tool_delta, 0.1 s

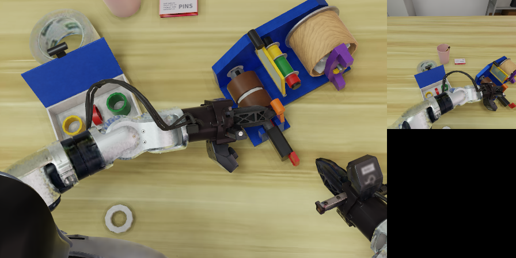R 70 806 199, -51 39 77, -85 -33 -41, 0. L -4 793 276, 90 37 23, 43 -80 -41, 0. Camera 877, -14 94 31, 99 14 0

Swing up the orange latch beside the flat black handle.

R500500500 L507503507498502503500
